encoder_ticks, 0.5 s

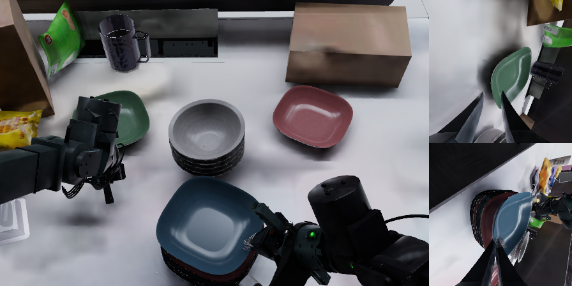R joints 32 82 39 -1 -19 -109, 283 -54 93, 37 65 -67, 33 58 75, 4. L joints -19 118 74 -6 -17 -109, 502 194 36, 66 9 -75, 74 11 66, 31. Camera 7 0 708, 60 0 -80, -3 -100 -2
2417,2980,2493,2031,1832,811,4,1829,3391,2888,1979,1854,805,31

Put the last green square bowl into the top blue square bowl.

2412,2976,2470,2057,1828,806,40,1835,3415,2899,2001,1859,812,0
